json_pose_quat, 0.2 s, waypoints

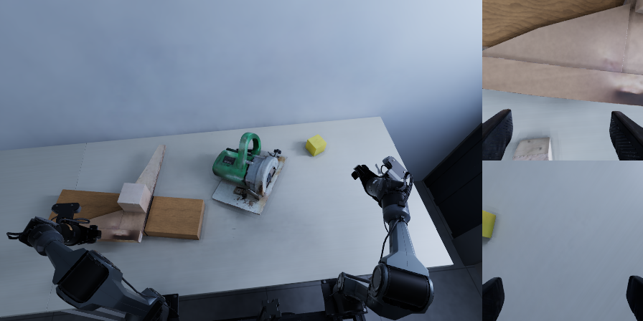R 300 -423 197, 51 -20 -84, -75 -58 -32, 99. L 237 523 140, 27 -5 -96, -6 -100 3, 81. Camera -125 32 1053, 55 -4 -83, -9 -100 -2
{"right": {"position": [0.300, -0.423, 0.197], "rotation": [0.038, -0.841, 0.459, -0.283], "gripper": 0.099}, "left": {"position": [0.237, 0.523, 0.140], "rotation": [0.020, 0.990, -0.026, 0.139], "gripper": 0.081}}

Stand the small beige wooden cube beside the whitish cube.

{"right": {"gripper": 0.100}, "left": {"position": [0.208, 0.538, 0.130], "rotation": [0.015, 0.989, -0.019, 0.144], "gripper": 0.080}}
